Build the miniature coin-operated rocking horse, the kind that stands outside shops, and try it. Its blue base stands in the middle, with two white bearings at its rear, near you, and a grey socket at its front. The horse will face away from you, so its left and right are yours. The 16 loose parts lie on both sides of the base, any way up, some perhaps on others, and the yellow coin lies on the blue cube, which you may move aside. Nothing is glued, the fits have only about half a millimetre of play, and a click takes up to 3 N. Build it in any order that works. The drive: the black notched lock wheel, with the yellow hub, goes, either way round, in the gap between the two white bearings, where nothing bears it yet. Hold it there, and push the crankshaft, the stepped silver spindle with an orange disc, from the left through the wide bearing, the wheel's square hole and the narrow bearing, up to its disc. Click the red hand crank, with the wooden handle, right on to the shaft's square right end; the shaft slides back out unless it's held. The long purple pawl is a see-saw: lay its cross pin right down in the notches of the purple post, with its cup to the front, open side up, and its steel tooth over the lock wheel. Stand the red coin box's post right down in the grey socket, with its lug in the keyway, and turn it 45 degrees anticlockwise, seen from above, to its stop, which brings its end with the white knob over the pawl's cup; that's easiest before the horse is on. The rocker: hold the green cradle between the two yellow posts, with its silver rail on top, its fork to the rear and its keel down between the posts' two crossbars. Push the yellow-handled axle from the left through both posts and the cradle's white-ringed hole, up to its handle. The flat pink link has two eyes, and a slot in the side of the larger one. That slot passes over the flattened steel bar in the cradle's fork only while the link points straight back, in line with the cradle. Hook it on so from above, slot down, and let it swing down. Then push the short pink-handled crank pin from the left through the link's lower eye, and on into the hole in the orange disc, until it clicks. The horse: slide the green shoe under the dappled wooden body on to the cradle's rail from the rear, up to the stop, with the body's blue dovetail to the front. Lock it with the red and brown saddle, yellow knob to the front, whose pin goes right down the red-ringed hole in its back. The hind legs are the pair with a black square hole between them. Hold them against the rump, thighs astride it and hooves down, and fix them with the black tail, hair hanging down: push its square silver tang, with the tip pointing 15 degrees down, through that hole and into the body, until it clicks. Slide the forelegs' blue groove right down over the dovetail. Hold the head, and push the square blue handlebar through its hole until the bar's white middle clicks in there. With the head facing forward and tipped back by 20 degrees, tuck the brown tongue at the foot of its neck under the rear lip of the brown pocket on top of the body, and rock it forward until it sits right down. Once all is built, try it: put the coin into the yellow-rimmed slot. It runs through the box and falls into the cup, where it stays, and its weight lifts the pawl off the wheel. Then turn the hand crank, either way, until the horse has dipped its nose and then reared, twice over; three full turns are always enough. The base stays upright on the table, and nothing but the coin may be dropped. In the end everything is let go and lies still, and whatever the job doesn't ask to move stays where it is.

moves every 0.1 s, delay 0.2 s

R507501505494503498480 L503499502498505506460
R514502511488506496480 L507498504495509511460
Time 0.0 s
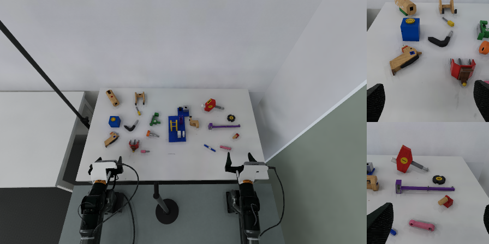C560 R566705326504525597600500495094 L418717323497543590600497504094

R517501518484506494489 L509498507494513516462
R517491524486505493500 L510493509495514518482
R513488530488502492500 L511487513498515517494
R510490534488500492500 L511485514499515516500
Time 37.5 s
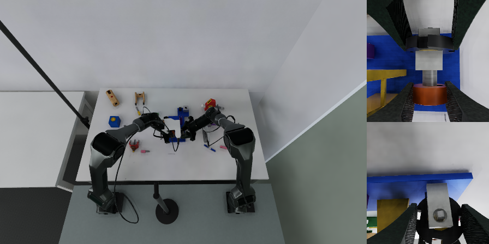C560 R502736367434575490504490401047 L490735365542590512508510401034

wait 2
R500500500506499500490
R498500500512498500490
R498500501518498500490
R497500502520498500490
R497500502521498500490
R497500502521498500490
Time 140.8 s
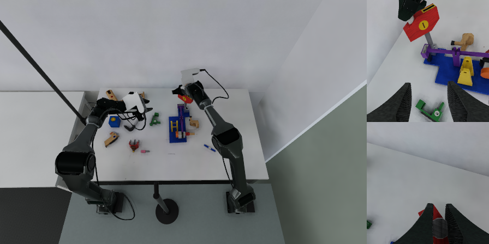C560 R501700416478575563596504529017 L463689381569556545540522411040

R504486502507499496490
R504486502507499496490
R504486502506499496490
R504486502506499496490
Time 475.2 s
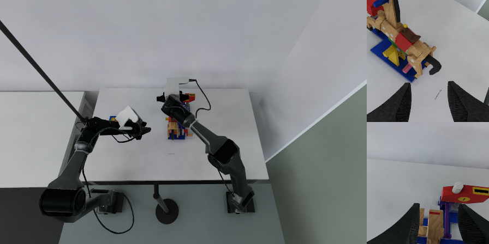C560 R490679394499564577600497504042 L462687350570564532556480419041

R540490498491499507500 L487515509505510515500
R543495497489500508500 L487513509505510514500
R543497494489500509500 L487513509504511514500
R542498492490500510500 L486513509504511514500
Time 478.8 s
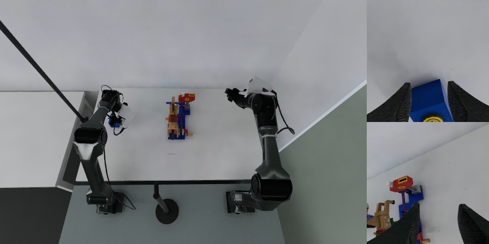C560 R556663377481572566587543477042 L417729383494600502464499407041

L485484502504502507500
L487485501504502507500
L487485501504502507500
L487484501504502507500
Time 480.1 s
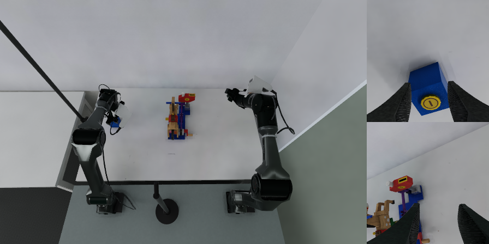C560 R556663377481572566587543478042 L413725384489599505463501407041

L488507504
L487508505
L488510506
L491511506
L492510506
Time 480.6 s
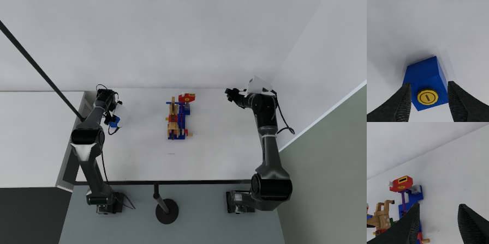C560 R556663377481572566587543478042 L409726384489599505464501407041

L494508506
L495507506
L495507506
L494508506
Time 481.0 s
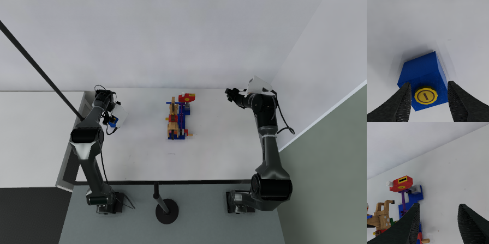C560 R556663377481572566587543478042 L407728385489599505464501407041

L495507506
L497505505
L499504504
L500503503
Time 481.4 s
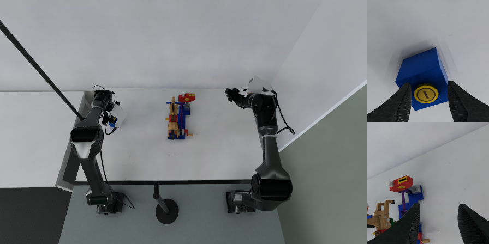C560 R556663377481572566587543478042 L405729386489599505464501407041

L500503504
L500503503
L500503503
L500502502
hold
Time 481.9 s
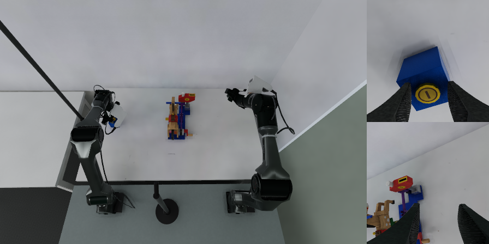C560 R556663377481572566587543478042 L405730386489599505463501407041

hold
hold
hold
L500500500500500501460
L500500500500499501460
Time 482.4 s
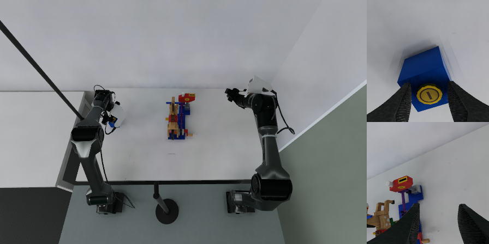C560 R556663377481572566587543478042 L405730387489599505463501407041

L500500500500499500475
L501500500500499500477
L501500500500500500477
L500500499500500500477
L501500500
L501500500
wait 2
L503489505502497501490
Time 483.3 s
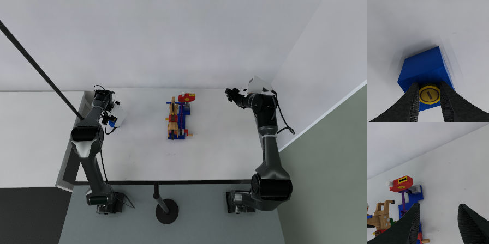C560 R556663377481572566587543478042 L405730387489599505463501407025

L505479510505494502490
L509472519510490503490
L513470524513487504490
L516468528516485504490
L517466530518484503490
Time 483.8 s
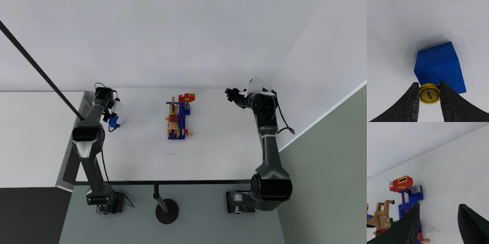C560 R556663377481572566587543478042 L407725392486598512472507404025

L518465530519484502490
L518464529520484501490
L519463530522485500490
L520462530523485499490
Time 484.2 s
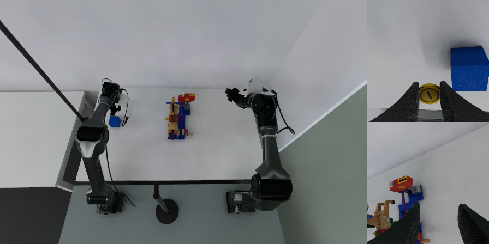C560 R556663377481572566587543478042 L414717400479595524490522403025

L522459530523486497490
L523456529524486496490
L525456528524487495490
L526457527524488494490
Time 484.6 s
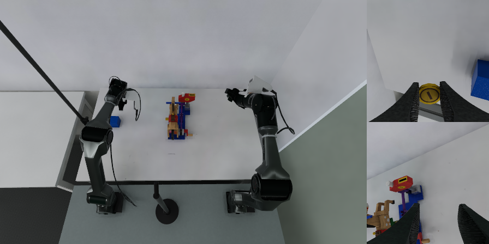C560 R556663377481572566587543478042 L421709407476589538507541409025

L527456526525489493490
L528455525525489492490
L529455524525490491490
L531454524525490490490
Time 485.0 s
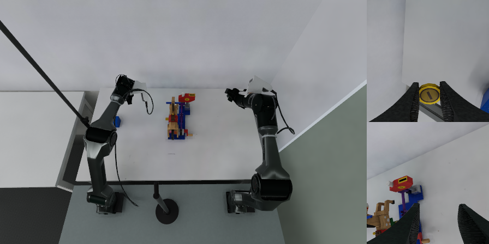C560 R556663377481572566587543478042 L430700413475582551523557421025

L533455522525491489490
L534455521525492488490
L537455520525493487490
L539454519526493487490
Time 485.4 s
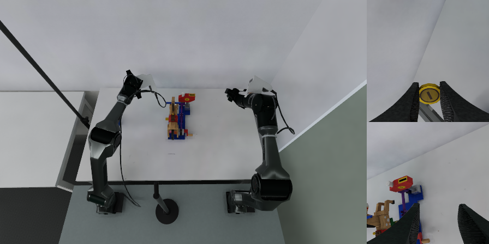C560 R556663377481572566587543478042 L440692418476573563540567438025

L541456517525494486490
L542457515525495486490
L531462512520498490490
L532464510520498490490
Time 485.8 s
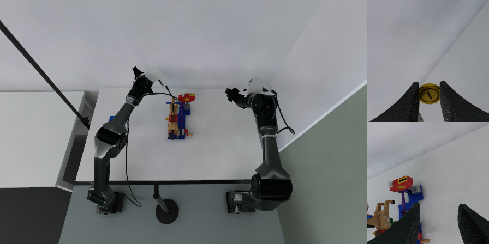C560 R556663377481572566587543478042 L453686422478564574556570456025

L537465509520499490490
L533466509519499490490
L539468508519501490490
L541470506519501490490
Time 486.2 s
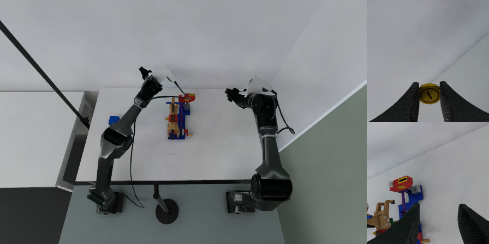C560 R556663377481572566587543478042 L464684423480557580566568468025

L544471506520501490490
L547473504520502490490
L548473503520503489490
L547472502520503489490
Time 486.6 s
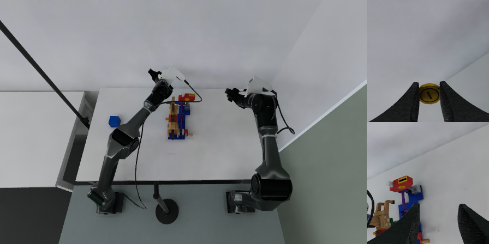C560 R556663377481572566587543478042 L477684424484549585574563478025

L547473500520504489490
L547473499520505490490
L547474498520506490490
L546476498519508490490
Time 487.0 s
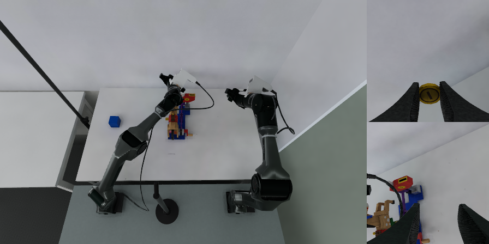C560 R556663377481572566587543478042 L492687424489540591581556485025

L545478497518509491490
L545479497518510491490
L531476498514508495490
L529478495512507493490
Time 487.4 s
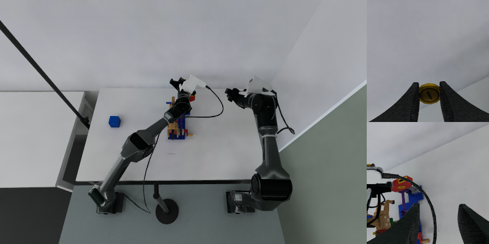C560 R556663377481572566587543478042 L506692423498530595586549487025

L530481493511507491490
L531481492512507489490
L529486489509504485490
L525491486506501482490
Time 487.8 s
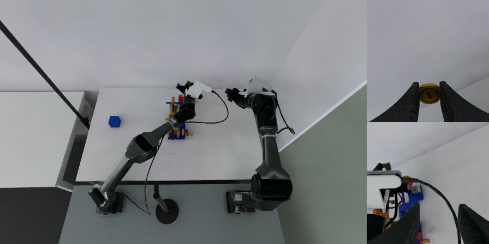C560 R556663377481572566587543478042 L515697421506525597590540484025

L514491486503497480490
L505488487502493480490
L496484490502492482490
L490481492503491486490
